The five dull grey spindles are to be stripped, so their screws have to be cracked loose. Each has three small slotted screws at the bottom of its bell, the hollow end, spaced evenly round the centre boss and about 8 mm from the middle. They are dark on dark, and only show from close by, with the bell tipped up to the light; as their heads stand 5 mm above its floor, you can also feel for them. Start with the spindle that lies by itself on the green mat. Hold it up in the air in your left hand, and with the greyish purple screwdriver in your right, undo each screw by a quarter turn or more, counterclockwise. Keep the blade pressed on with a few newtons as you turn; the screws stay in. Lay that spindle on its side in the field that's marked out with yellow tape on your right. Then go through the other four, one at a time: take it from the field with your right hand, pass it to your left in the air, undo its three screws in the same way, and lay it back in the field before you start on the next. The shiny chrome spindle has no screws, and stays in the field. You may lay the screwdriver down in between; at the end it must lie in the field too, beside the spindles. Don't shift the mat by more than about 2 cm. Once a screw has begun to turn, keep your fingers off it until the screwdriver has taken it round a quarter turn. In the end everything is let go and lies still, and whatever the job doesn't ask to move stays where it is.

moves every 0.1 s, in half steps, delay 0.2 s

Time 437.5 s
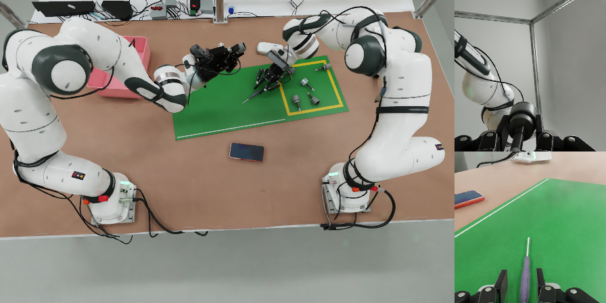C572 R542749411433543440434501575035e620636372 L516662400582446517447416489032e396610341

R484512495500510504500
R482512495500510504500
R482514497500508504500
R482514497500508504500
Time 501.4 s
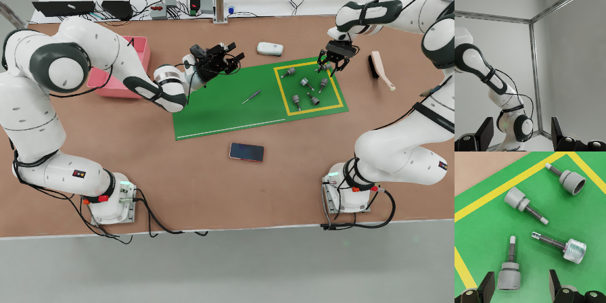C572 R626737428484591461408500538061e652609355 L516663400582446517447416489064e394610342

R428504443498460500500
R436504449498462500500
R430504453498460500500e484498501
R428504455498460500500e486502505
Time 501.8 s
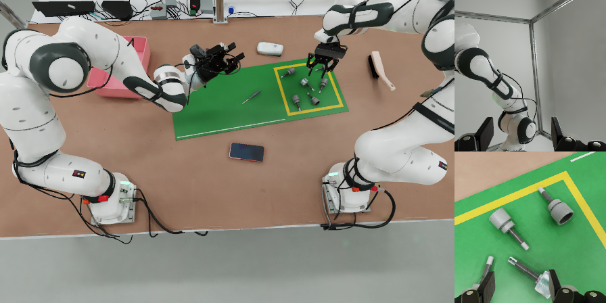C572 R611735422492591459402500519060e649608354 L516663400582446517447416489064e394610342

R430506457498462502500
R451506464496472502500
R463506466496476500500
R471506471496478500500
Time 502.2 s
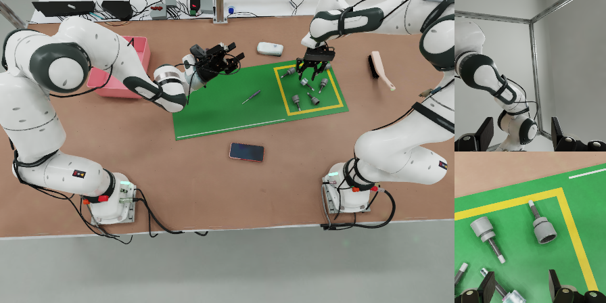C572 R601735418499591459400500504060e647608355 L516663400582446517447416489064e394610342

R471506471496478500500e504510510
R473504471496478500500e508512510
R475504473496482500500
R481504475494488500500
